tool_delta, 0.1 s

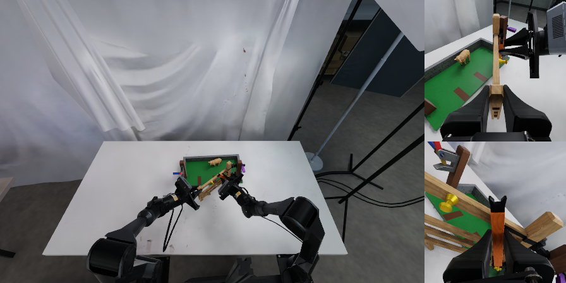R 55 820 478, -47 27 84, 62 -58 53, 15. L -73 794 397, 67 46 58, 65 0 -76, 18. Camera 967, 0 75 66, 100 1 0

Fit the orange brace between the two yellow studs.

R499494498497500492485 L503499498500499501482
